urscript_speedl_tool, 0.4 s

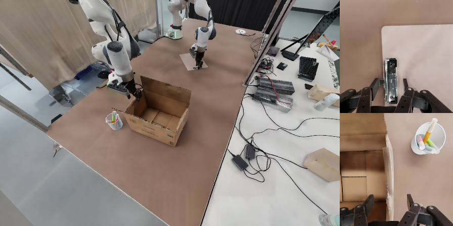R -247 652 592, 0 100 -1, -91 0 41, 67. L 269 832 1191, 0 100 1, -24 -1 97, 50. Camera 854, -2 81 59, 100 2 0

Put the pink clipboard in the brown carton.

speedl(in_tool([0.000, -0.001, 0.030, 0.00, 0.00, 0.00]), a=5) # right
rq_move(61) # right
speedl(in_tool([0.000, 0.001, 0.014, 0.00, 0.00, 0.00]), a=5) # left
rq_move(110) # left
